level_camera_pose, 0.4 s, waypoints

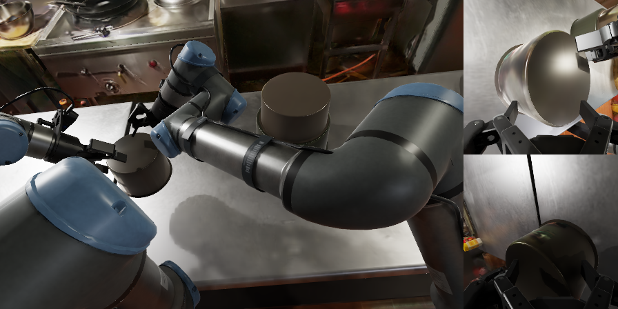R -299 607 548, -61 78 -12, 79 60 -11, 88. L -371 604 470, 59 78 19, 80 -59 -9, 88. Camera 827, -8 78 62, 99 10 0
R425652387439578488579560489088 L407651368559578519580441491088

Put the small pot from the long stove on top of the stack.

R428648387438577488578561489088 L412648370560578520580441491088
